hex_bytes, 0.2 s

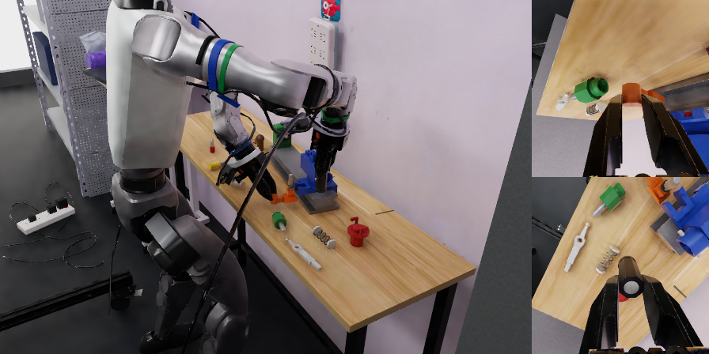R 113 442 827, -12 99 6, 44 0 90, 20. L 13 542 905, 53 81 -25, 42 0 91, 17. Camera 585, 0 48 88, 100 0 0

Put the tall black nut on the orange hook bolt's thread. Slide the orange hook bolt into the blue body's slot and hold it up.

800800800800800800FFF800800800800800800FFF
